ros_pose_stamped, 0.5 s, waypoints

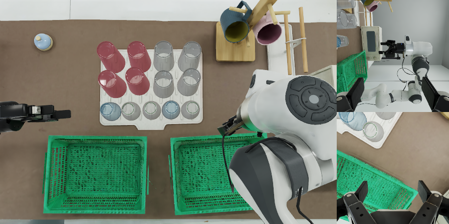R 503 -226 246, 2 -3 -100, 55 -84 4, 87. L 513 234 333, 8 -100 0, 0 0 100, 87. Camera 453 -16 879, 11 -2 -99, -1 -100 2
right_pose: {position: {x: 0.5034, y: -0.2264, z: 0.2457}, orientation: {x: 0.958, y: 0.286, z: 0.007, w: 0.018}}
right_gripper: {position: 0.0868}
left_pose: {position: {x: 0.5129, y: 0.2343, z: 0.3331}, orientation: {x: 0.705, y: 0.028, z: 0.028, w: 0.708}}
left_gripper: {position: 0.0874}

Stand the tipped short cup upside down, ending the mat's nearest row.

right_pose: {position: {x: 0.4479, y: -0.2793, z: 0.2660}, orientation: {x: 0.954, y: 0.298, z: 0.002, w: -0.001}}
right_gripper: {position: 0.0872}
left_pose: {position: {x: 0.5129, y: 0.2343, z: 0.3331}, orientation: {x: 0.705, y: 0.028, z: 0.029, w: 0.708}}
left_gripper: {position: 0.0876}
